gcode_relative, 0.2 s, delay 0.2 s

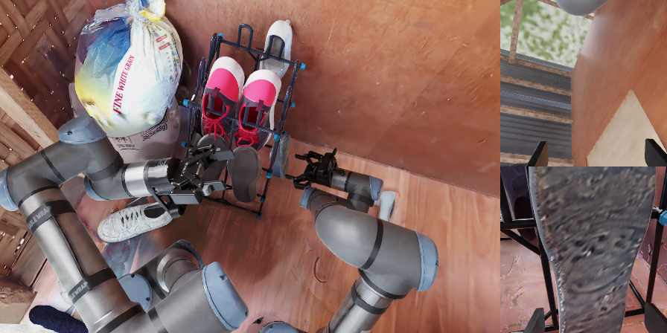R 579 -125 101, 17 90 -41, 98 -17 2, 88. L 272 38 611, 24 -88 42, 93 8 -36, 87. Camera 3 -14 1227, 42 2 -91, 28 -95 11

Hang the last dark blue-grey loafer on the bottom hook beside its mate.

T1 G91 G1 X-1.2 Y-2.6 Z25.6 A-0.7 B-0.1 C0.0 S87.6
T2 G91 G1 X0.0 Y0.0 Z0.0 A0.0 B0.0 C0.0 S87.6
